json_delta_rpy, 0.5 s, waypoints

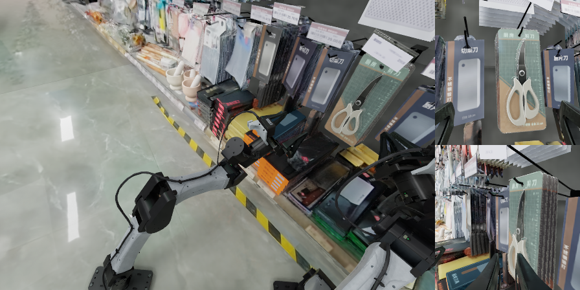R 230 -379 526, 96 10 26, 10 -99 2, 17. L 353 -208 448, 34 -75 57, -91 -42 -1, 98. Camera -114 -3 821, 70 3 -72, 7 -100 3

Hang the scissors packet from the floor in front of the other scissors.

{"right": {"position": {"x": -11.5, "y": 1.5, "z": -19.5}, "rotation": {"roll": 0.6, "pitch": 2.9, "yaw": -5.3}}, "left": {"position": {"x": 0.0, "y": 0.1, "z": 0.5}, "rotation": {"roll": -0.3, "pitch": 0.3, "yaw": 0.0}, "grip": 1.00}}
